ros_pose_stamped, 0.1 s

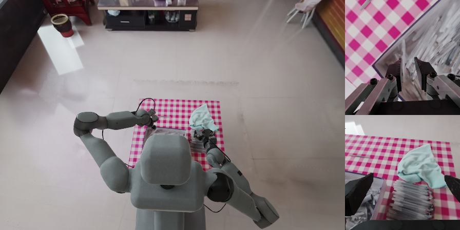R 420 -205 270, 80 13 -58, 15 -99 -2, 100. L 483 159 133, 17 -12 -98, -65 -76 -2, 19. Camera -134 -32 1446, 49 3 -87, 5 -100 -1
right_pose: {position: {x: 0.4199, y: -0.2054, z: 0.2703}, orientation: {x: -0.887, y: -0.060, z: -0.457, w: 0.042}}
right_gripper: {position: 0.1004}
left_pose: {position: {x: 0.4828, y: 0.1592, z: 0.1332}, orientation: {x: 0.933, y: -0.345, z: 0.104, w: 0.028}}
left_gripper: {position: 0.0194}

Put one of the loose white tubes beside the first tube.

left_pose: {position: {x: 0.4909, y: 0.1642, z: 0.1198}, orientation: {x: 0.929, y: -0.362, z: 0.078, w: 0.018}}
left_gripper: {position: 0.0189}
